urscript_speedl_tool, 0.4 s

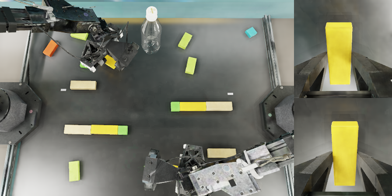R 107 664 -41, 1 100 1, 17 -1 99, 27. L -143 663 323, -1 100 0, -56 -1 -83, 27. Camera 704, -1 96 27, 100 1 0

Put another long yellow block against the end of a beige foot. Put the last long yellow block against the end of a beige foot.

speedl(in_tool([-0.023, 0.072, -0.012, 0.00, 0.01, -0.20]), a=5) # right
rq_move(191) # right
speedl(in_tool([0.069, 0.080, -0.016, -0.01, 0.01, -0.71]), a=5) # left
rq_move(194) # left
